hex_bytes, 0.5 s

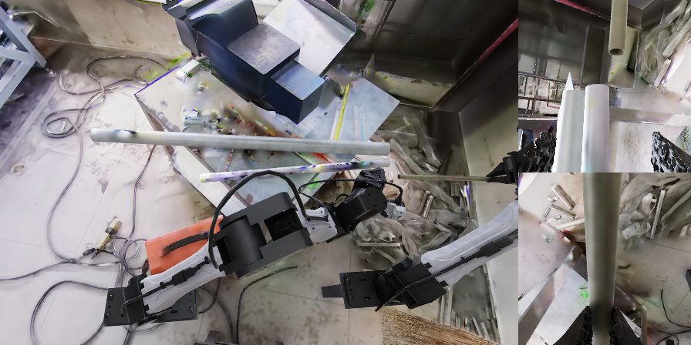R 693 678 310, -14 97 18, -1 18 -98, 14. L 349 667 297, 65 29 70, 4 91 -41, 62. Camera 699, 3 90 42, 100 -3 0

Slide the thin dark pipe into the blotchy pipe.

800800800800800800FFF7067CE9B08008008005AD
